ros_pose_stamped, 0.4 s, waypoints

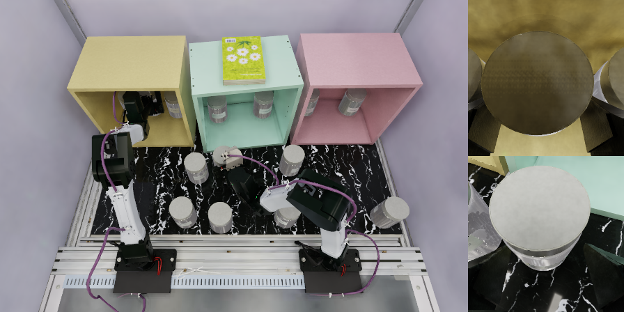R 327 36 62, 87 39 -31, 41 -91 2, 86. L 618 362 100, 96 0 -26, 0 -100 -1, 80. Camera -144 4 974, 49 1 -87, 0 -100 -1
right_pose: {position: {x: 0.3274, y: 0.0358, z: 0.0623}, orientation: {x: -0.790, y: -0.177, z: -0.576, w: 0.115}}
right_gripper: {position: 0.0865}
left_pose: {position: {x: 0.6181, y: 0.3617, z: 0.0998}, orientation: {x: -0.794, y: 0.003, z: -0.607, w: 0.003}}
left_gripper: {position: 0.0805}

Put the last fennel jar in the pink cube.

right_pose: {position: {x: 0.3417, y: 0.0481, z: 0.0591}, orientation: {x: -0.782, y: -0.181, z: -0.582, w: 0.129}}
right_gripper: {position: 0.0868}
left_pose: {position: {x: 0.6239, y: 0.3600, z: 0.0860}, orientation: {x: -0.803, y: 0.002, z: -0.597, w: 0.002}}
left_gripper: {position: 0.0495}
